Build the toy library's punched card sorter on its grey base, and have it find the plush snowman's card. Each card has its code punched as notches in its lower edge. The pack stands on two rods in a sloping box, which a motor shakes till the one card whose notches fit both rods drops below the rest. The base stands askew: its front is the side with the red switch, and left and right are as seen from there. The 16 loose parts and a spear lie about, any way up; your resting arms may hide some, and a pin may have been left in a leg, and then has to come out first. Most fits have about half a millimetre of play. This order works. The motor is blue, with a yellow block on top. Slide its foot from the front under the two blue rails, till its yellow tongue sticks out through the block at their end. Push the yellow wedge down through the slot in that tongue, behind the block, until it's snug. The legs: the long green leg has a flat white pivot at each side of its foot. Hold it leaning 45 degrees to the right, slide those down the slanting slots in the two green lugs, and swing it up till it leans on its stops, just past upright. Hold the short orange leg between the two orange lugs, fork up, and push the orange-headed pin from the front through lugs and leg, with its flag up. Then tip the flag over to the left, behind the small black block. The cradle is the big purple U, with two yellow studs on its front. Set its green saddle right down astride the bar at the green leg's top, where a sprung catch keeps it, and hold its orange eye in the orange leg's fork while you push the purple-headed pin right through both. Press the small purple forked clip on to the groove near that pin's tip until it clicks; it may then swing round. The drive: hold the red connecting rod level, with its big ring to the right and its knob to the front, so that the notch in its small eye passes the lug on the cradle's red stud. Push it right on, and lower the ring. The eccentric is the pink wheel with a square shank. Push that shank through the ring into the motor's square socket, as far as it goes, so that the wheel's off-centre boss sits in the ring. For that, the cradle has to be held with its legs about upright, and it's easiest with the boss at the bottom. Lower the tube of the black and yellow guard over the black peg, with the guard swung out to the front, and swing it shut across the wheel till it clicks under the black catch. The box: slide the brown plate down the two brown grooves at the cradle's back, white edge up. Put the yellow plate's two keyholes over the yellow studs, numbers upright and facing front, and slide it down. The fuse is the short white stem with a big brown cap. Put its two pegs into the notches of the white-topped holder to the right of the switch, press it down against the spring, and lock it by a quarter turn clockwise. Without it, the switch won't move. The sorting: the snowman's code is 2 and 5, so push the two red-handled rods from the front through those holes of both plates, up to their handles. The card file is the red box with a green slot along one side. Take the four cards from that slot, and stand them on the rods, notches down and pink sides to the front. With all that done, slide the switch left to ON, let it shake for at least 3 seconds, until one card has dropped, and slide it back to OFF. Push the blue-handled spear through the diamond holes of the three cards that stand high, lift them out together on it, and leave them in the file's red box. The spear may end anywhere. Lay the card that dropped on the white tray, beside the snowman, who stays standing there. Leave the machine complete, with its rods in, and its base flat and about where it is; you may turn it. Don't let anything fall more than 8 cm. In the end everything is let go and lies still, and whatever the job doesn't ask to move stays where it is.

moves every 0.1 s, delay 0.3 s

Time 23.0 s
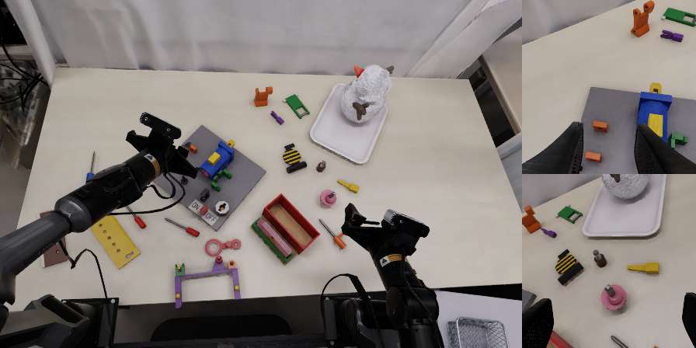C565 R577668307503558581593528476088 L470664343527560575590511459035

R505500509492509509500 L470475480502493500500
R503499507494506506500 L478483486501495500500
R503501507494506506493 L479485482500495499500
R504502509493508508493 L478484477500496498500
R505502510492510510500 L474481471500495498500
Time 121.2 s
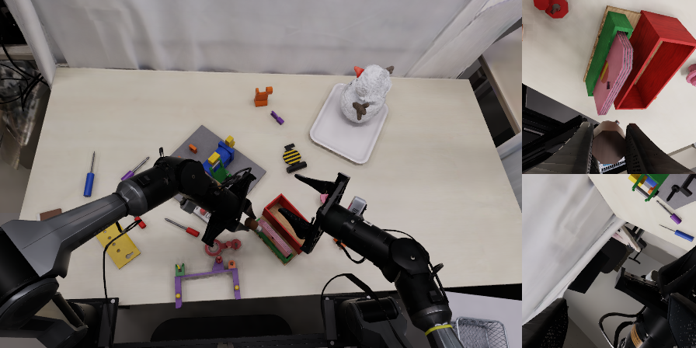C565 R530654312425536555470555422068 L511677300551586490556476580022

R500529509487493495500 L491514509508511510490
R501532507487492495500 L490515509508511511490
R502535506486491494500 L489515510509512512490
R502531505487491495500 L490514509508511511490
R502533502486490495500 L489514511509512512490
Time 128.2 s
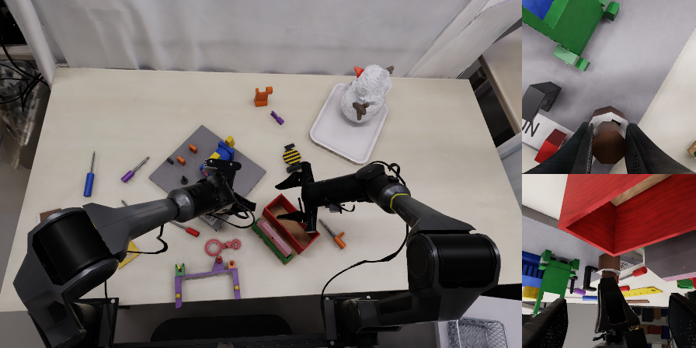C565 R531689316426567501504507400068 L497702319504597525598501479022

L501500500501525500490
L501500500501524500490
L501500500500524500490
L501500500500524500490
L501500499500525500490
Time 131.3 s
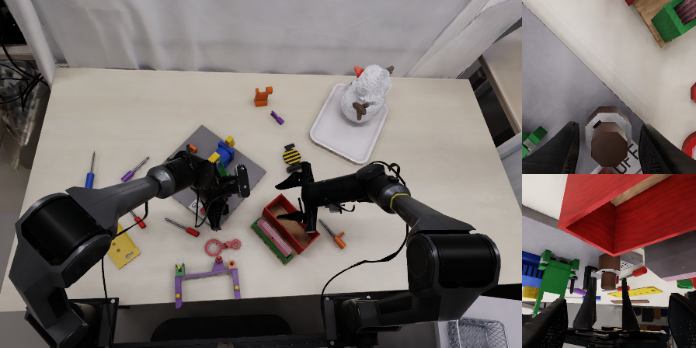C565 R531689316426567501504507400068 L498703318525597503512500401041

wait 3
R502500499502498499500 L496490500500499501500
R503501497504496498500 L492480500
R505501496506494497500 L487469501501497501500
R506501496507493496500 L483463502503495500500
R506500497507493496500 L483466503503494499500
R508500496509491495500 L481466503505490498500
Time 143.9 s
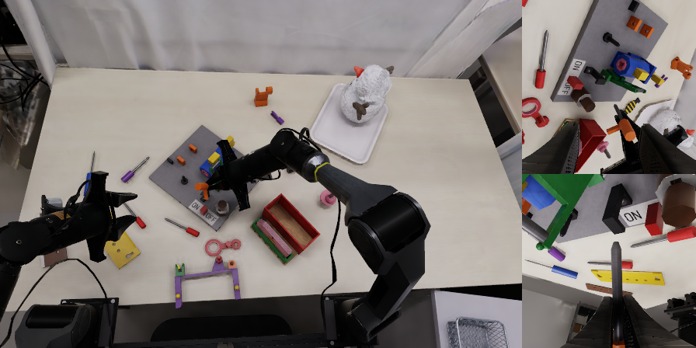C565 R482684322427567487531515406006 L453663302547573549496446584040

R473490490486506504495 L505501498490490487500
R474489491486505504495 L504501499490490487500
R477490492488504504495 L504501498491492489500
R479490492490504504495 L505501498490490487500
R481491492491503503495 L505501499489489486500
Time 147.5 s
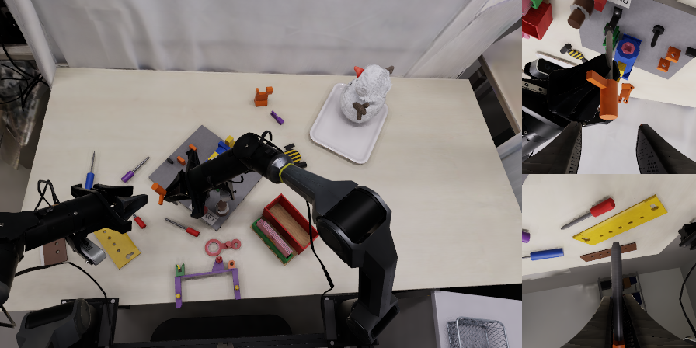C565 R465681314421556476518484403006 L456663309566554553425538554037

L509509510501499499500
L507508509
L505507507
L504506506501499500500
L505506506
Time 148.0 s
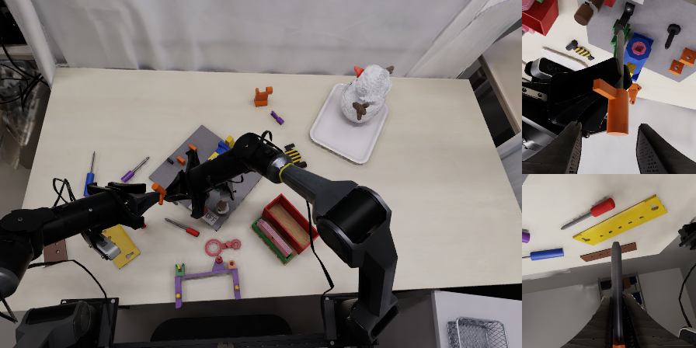C565 R465681314421556476518484403006 L461667312568552552427541554037

L505506506
L505506506
L502504504
L500503503
L500502502
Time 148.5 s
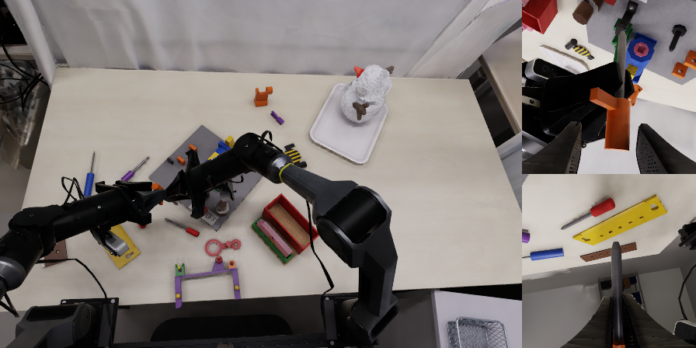C565 R465681314421556476518484403006 L463668314568551553427542554037

L500502501
L499502501
L499502501
hold
hold
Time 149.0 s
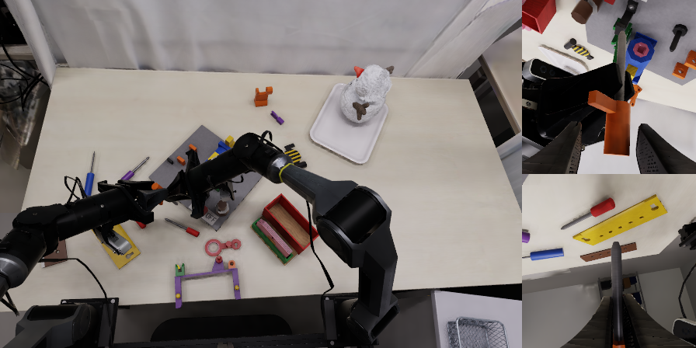C565 R465681314421556476518484403006 L464669314568551553427542554037

hold
hold
hold
L500500500500501500463
L500500500500501500463
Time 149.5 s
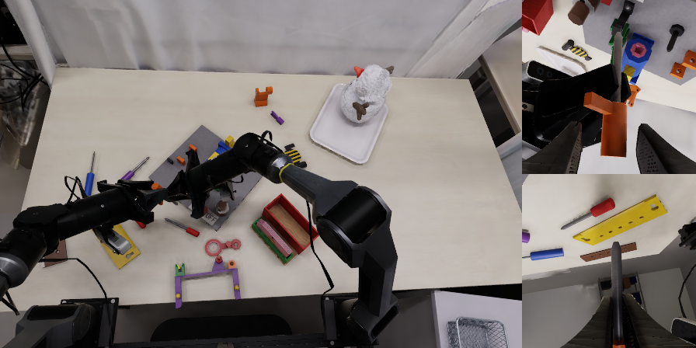C565 R465681314421556476518484403006 L463669315567551553426541554037

L500499500500500500479
L502498499500501500485
L502499499500501500485
L502499499500501499485
L502499499
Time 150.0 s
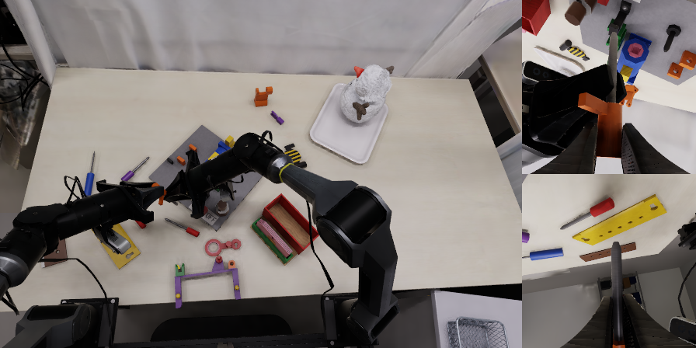C565 R465681314421556476518483403006 L463670315567552554426540554016

L502499499
L502499499
L502499499
L502499499
L502499499
L502499499
L501499499
L501499499
L501499499
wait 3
R500500500500500500518
R500500500500500500518
R500501500500500500512
L495502504500497502490
L495502504500497503490
L495502504500497503490
L495502504501498502490
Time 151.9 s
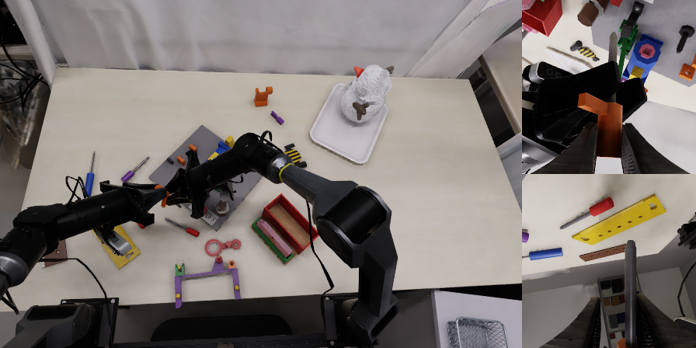C565 R465681314421556476518483403022 L465669314570550551428543555016

L496500503
L498499502
L499499502
hold
hold
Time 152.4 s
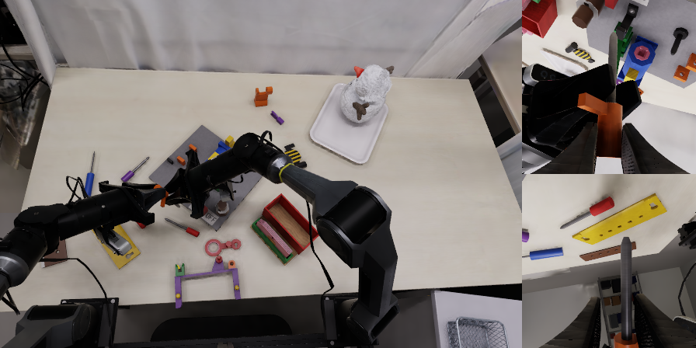C565 R465681314421556476518484403022 L464670314568552552427541554016

hold
hold
R510494504
R520488507
R529485511504499499500
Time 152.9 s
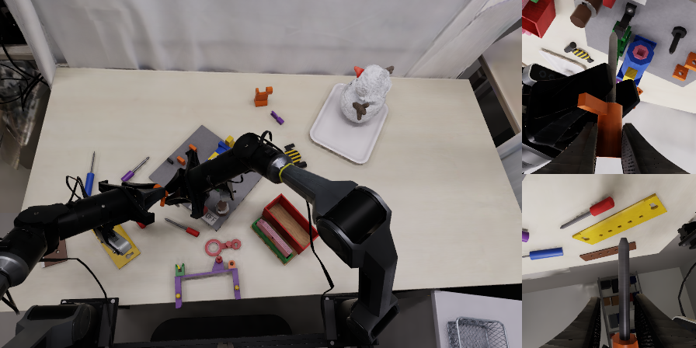C565 R465680315420556476518484403022 L464669314568551552427541555016

R536486514508497497500
R532497516514494495500
R527506517518491493500
R522511519520490492500
R520510523522490492500
R520509527523490492500
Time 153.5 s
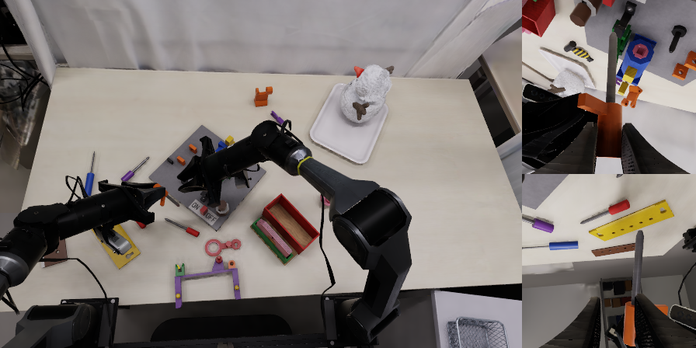C565 R475676321422560481521496402022 L464669315568551553427541555016

R521509528524490492500
R521509529523490491500
R521509530523490491500
R522507531523490490505
R523508532522490490505
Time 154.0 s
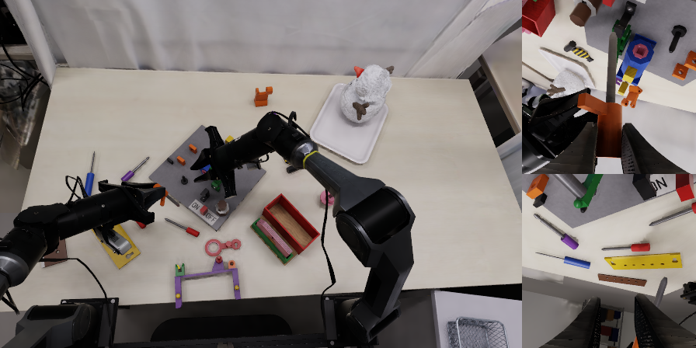C565 R482679330430571490536522409022 L464669315568551553427541555016

R524508532522490489505
R524507532522490489500
R524506533522490488500
R524505534522489488500
R525505536521489487500
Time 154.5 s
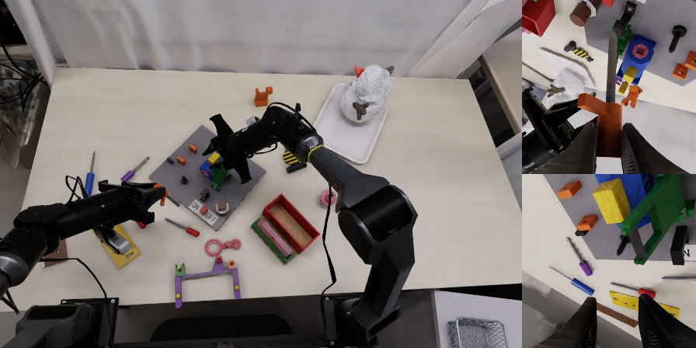C565 R490680342440580504553544428029 L464669315568551553427541555016

R526504536521489487500
R527504537521490486506
R527503537521490486506
R527503538521490485506
R527503539521489485500
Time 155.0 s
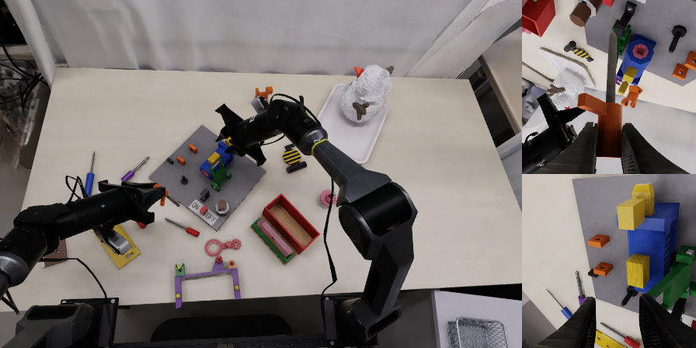C565 R498681355450584519569552451033 L464669315568551553427541555016

R528503540520489484500
R528504542520490484500
R529505543520490483500
R529506543520490483500
R529507544519490482500
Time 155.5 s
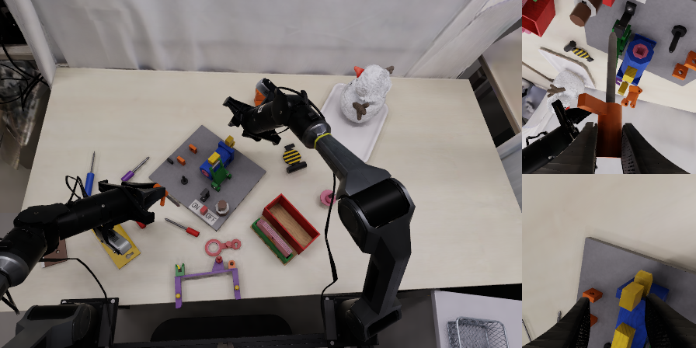C565 R506682368460585533583549473037 L464669315568551553427541555016

R529508544518490482500
R521505532513493487500
R521506531513493487500
R523507535514492486500
R519505529512494488500
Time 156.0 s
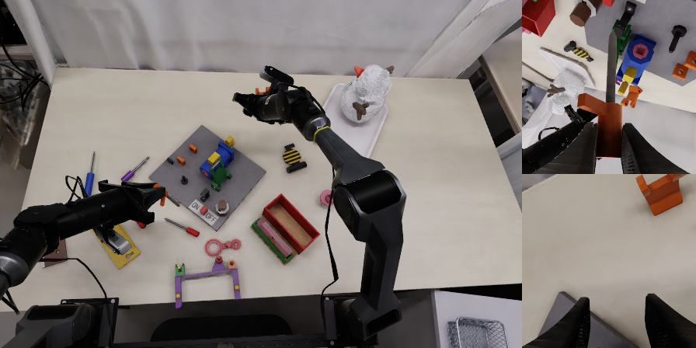C565 R515686384472583549594534496037 L464669315568551553427541555016

R520506530512494487500
R519506529512493487500
R518506529512493487500
R518506526511494488500
R516504522509494490500
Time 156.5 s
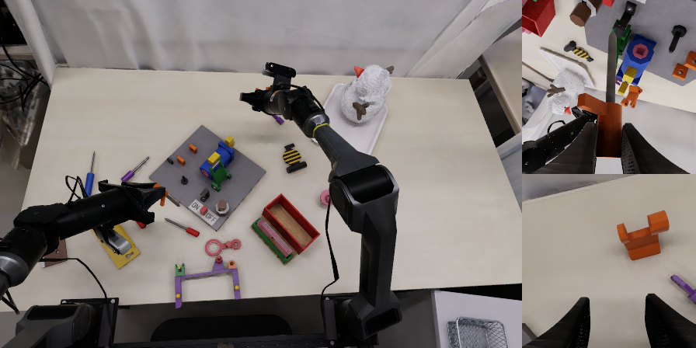C565 R521690395479579558598520509037 L464669315568551553427541555016

R513503519508495491500
R512501517507495492500
R510500514506496494500
R509500513506497494500
R508500513506497495500
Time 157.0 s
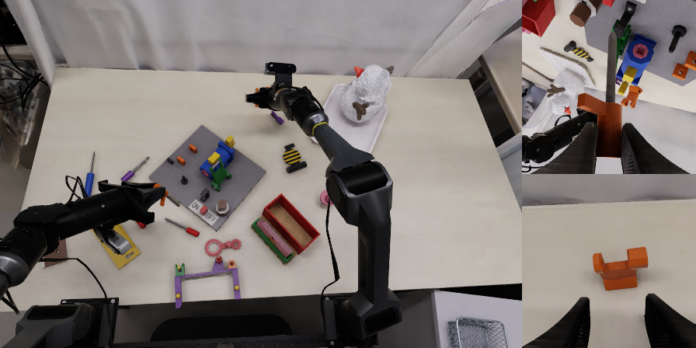C565 R525693401483575563598509516037 L464669315568551553427541555016

R508500513505497495500
R509500513505497495500
R508499510504498495500
R506498508504499496500
R505498506503499498500
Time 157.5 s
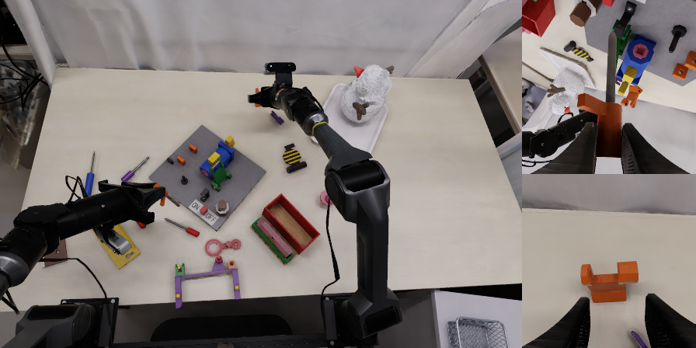C565 R527694404484573566598503520037 L464669315568551553427541555016

R504497505503499499500
R503497505
R503498504
R503499503
R502500502
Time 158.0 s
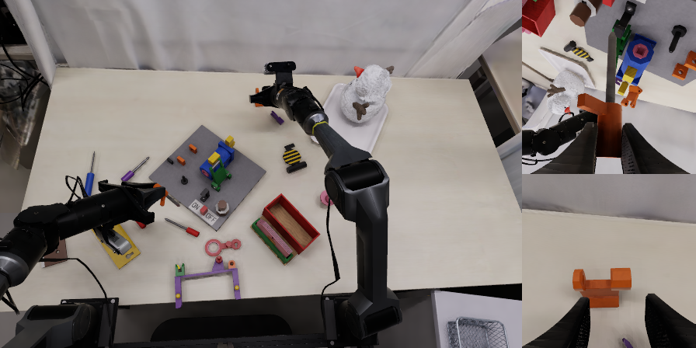C565 R528694405485572568598500522037 L464669315568551553427541555016

hold
hold
hold
hold
R498506506
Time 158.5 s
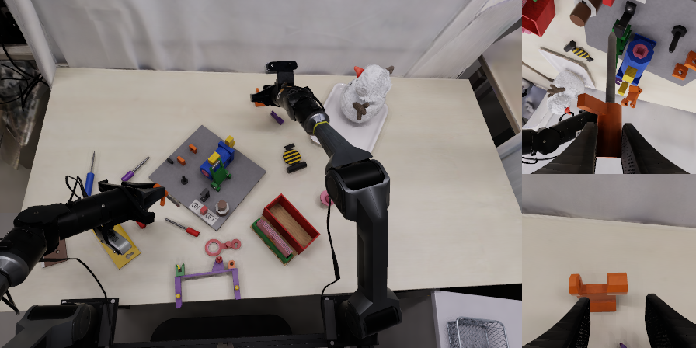C565 R529694406485571568598500522037 L464669315568551553427541555016

R496511511500501500500
R496513511
R497513509
R498511507
R498509506498501500500
R499507504
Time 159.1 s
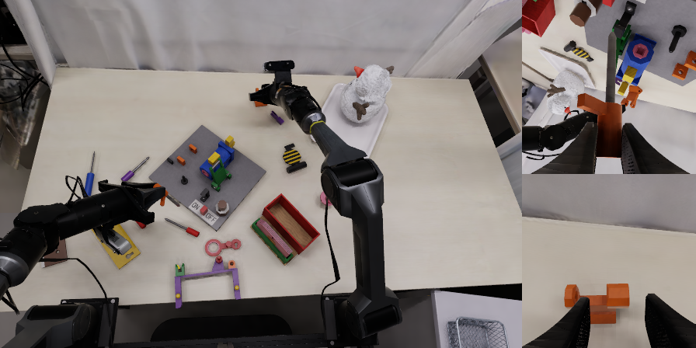C565 R528698410485571569598499522037 L464669315568551553427541555016

R499506503
R499507504
R499507504
R500507503
R500504501
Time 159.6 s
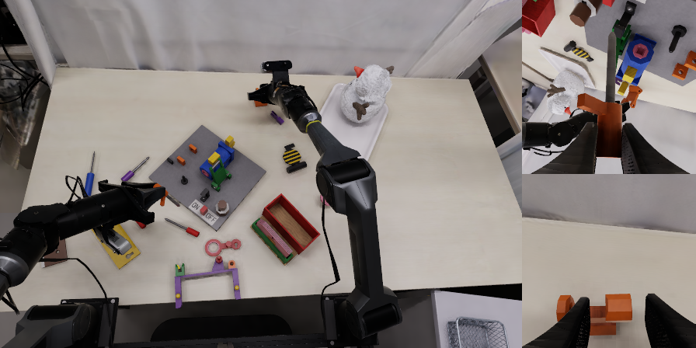C565 R527700413486571569598498522037 L464669315568551553427541555016

R500502499
hold
hold
R500500499498502501463
R500500499499501501463
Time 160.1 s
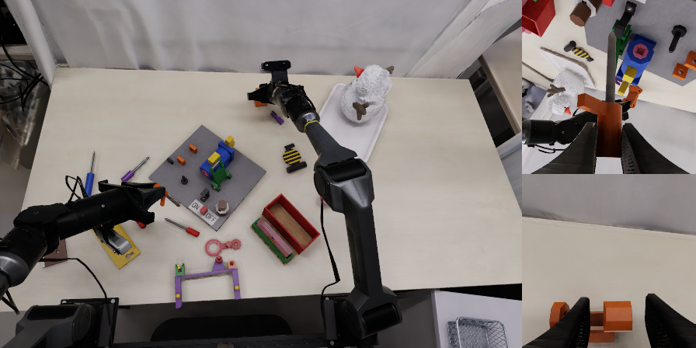C565 R527702414486571569598498522037 L464669315568551553427541555016

R500500499499501501478
R499501499500501501483
R499500499500501501483
R499501499500500500483
hold
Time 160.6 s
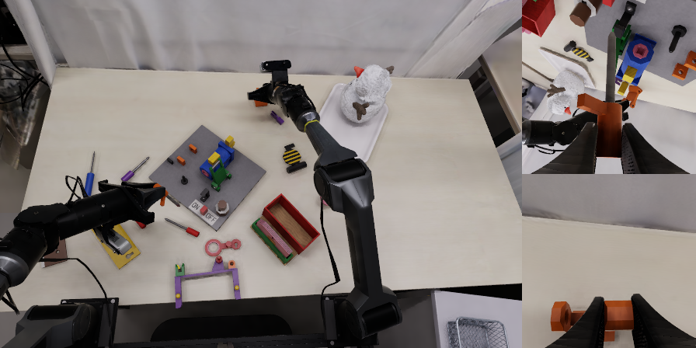C565 R527702414487572568598499521017 L464669315568551553427541555016

hold
hold
hold
R499487500
R499474500
R486472493499496499490
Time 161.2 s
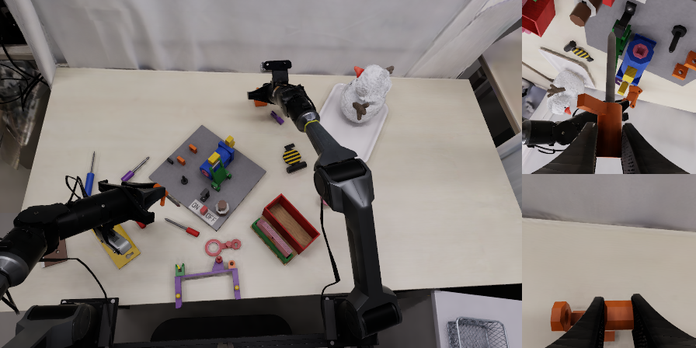C565 R527702414486572568598499520017 L464669315568551553427541555016

R473470488500492500490
R462472484500489500490
R467480486500491500490
R467488482499491499490
R467492480499490498490
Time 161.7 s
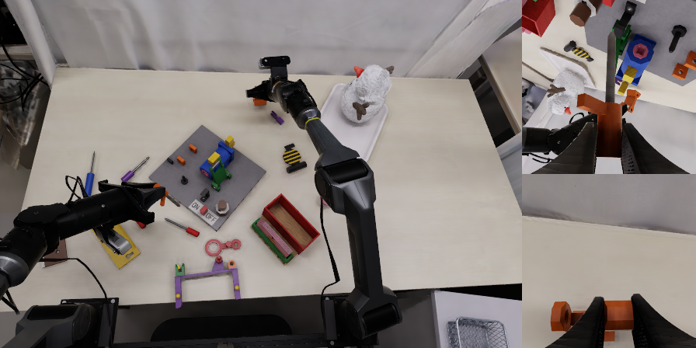C565 R521694410483573566596498527017 L464669315568551553427541555016

R463492477498488498490
R469492481499490499490
R469491479499490499490
R468491477499489499490
R464490474499488499490
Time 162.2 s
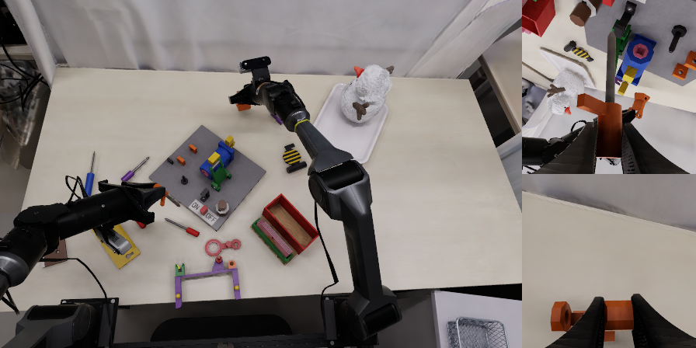C565 R509693402476575561592497539017 L464669315568551553427541555016

R470490479499490500490
R470491477499490500490
R469492474499489499490
R467492471499487499490
R472492476499490499490
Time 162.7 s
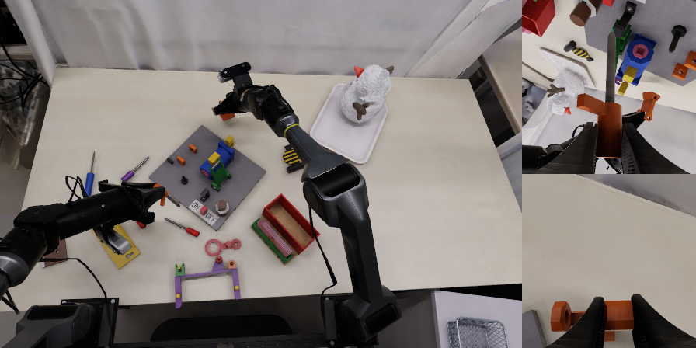C565 R497692393469577556586497552017 L464669315568551553427541555016

R471492475499489500490
R471493472499489500490
R468493468499487500490
R473494474499490500490
R475493475500490500490
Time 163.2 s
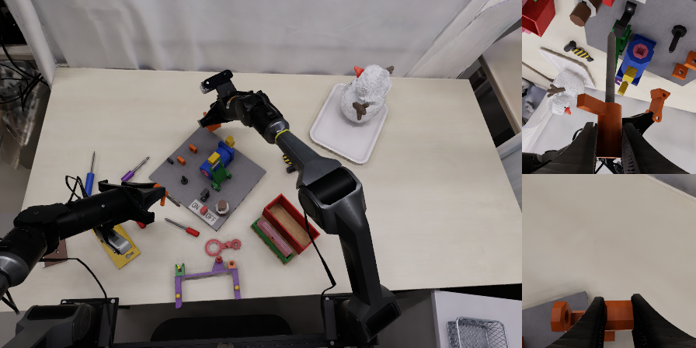C565 R487691382462578549577497563017 L464669315568551553427541555016

R478494476499491500490
R480494477499491500490
R481494480499492501490
R485494484500494501490
R488494487500495501490
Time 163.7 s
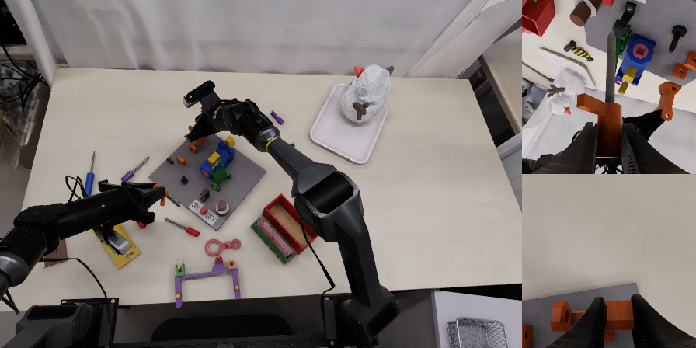C565 R477690372457580542568498573017 L464669315568551553427541555016

R490494489500496501490
R490493490500496501490
R491493491500496501490
R491493491500496501490
R491494490500496500490
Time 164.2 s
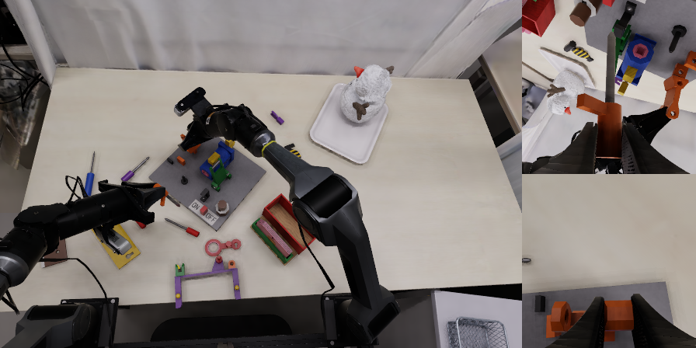C565 R473690366454580539563499578017 L464669315568551553427541555016

R491494490500496500490
R493494493
R496494495
R497494497
R497494498
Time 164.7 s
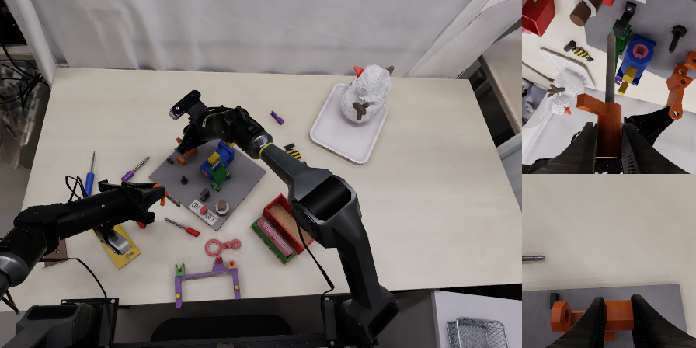C565 R471690364453580537560499580017 L464669315568551553427541555016

R497494498
R497494498
R497495498
R498496499
R498497500
hold
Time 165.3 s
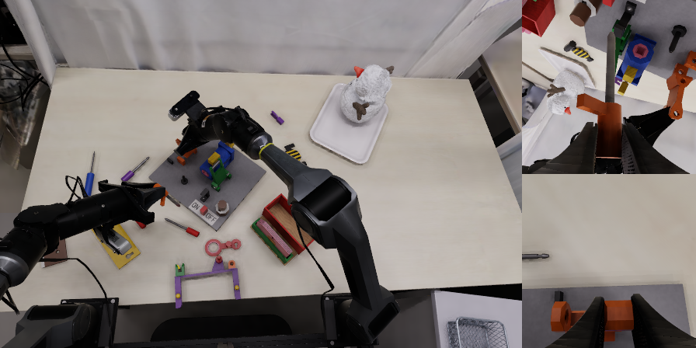C565 R471689363452580536560499580017 L464669315568551553427541555016

hold
R499498501
hold
hold
hold
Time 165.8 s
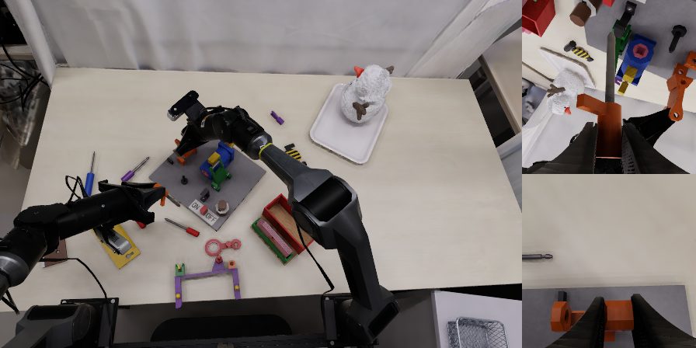C565 R470689363452580536559499581017 L464669315568551553427541555016

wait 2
R500504501
R500507501501500499490
R500507501
R500510501502500499490
R501513501
R501514501
R502512500
R503511500
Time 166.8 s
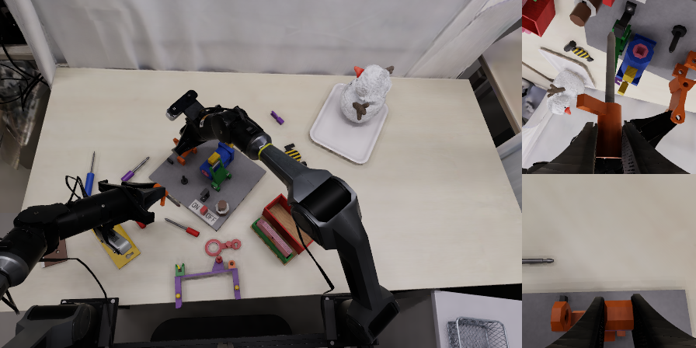C565 R469689363451579537559499581017 L464669315568551553427541555016

R503511500
R503510500
R503510500
R502509500
R502506500
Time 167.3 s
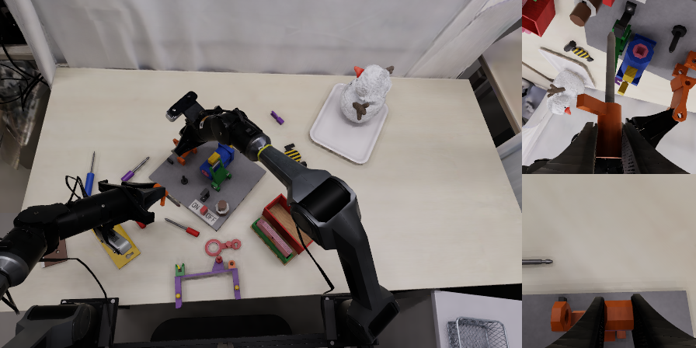C565 R469689363451579538559498580017 L464669315568551553427541555016

R501503500
hold
hold
hold
R500501500501500500490
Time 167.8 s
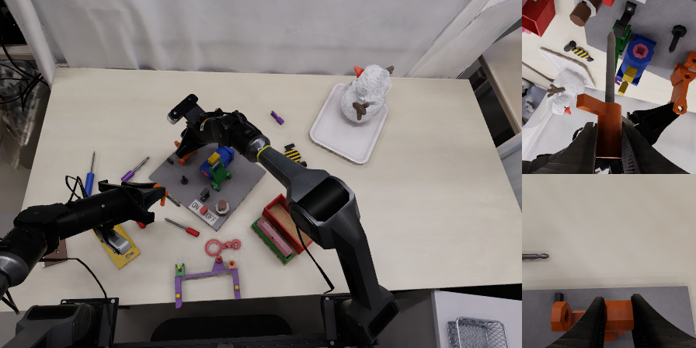C565 R470692363452580538559498580017 L464669315568551553427541555016

R500503500
R500504500
R499504500
R499506500
R499508500
R500509500
R500510500
